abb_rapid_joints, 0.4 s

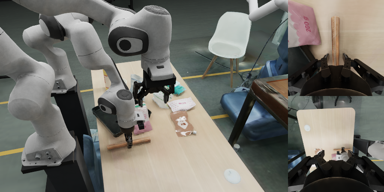R joints -5 -22 -8 -144 -4 122 35, 403 -351 418, 0 0 -100, -100 2 0, 85. L joints -63 49 6 -118 -19 166 -86, 319 -198 26, 0 0 -100, 0 -100 0, 50. Camera 232 -887 909, 19 75 -63, 97 -25 0
T_ROB_R: MoveAbsJ [-5.4,-22.0,-7.8,-144.1,-3.6,122.2,35.3], vmax, fine, tool0;
T_ROB_R: g_MoveTo 84.9;
T_ROB_L: MoveAbsJ [-63.1,48.7,6.2,-117.6,-19.2,165.5,-85.6], vmax, fine, tool0;
T_ROB_L: g_MoveTo 49.6;

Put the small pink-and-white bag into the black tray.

T_ROB_L: MoveAbsJ [-63.7,45.3,7.1,-119.6,-18.8,164.0,-85.7], vmax, fine, tool0;
T_ROB_L: g_MoveTo 56.8;
